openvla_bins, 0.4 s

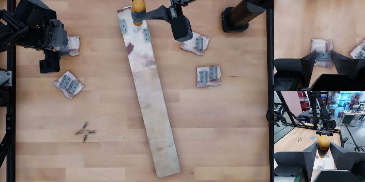R 7 -176 474, -87 22 43, -24 -97 1, 31. L -236 -147 735, 43 0 90, 7 100 -3, 40. Camera 750, 0 -2 -100

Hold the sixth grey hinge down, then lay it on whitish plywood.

128 128 128 128 128 128 58 128 128 128 128 128 129 204
